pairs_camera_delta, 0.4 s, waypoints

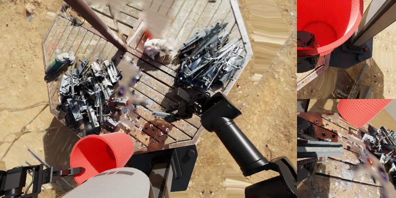R 101 92 775, -59 30 75, 26 -81 53, 38. L -327 353 676, 54 27 80, -82 41 41, 8. Camera 850, -25 -6 -97

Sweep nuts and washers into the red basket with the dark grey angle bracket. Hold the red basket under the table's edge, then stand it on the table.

R: position x=-27 y=+2 z=+8 rotation rx=-1.8 ry=-0.6 rz=-9.1 grip=-38 | L: position x=-49 y=+50 z=+12 rotation rx=-1.1 ry=-0.8 rz=+0.5 grip=-8
